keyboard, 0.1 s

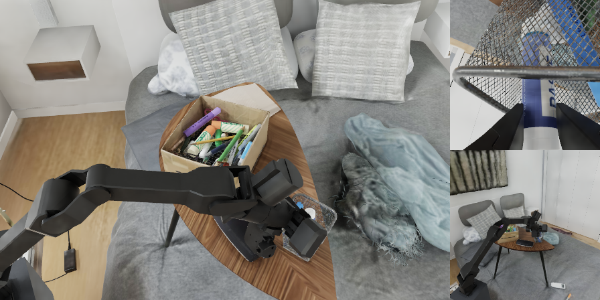R 155 676 441, 70 67 25, -50 21 84, 17. Camera 799, -1 73 68, 100 1 0

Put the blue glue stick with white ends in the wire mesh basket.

> f2 x6
